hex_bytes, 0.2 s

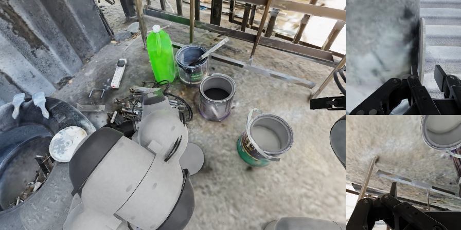R 388 534 316, 4 88 48, -100 0 7, 88. L -391 703 331, -98 1 -22, 0 -100 -1, 30. Camera 935, -10 86 51, 99 12 0

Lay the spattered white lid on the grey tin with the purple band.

8008008008008008000007F17F983A800800800A90
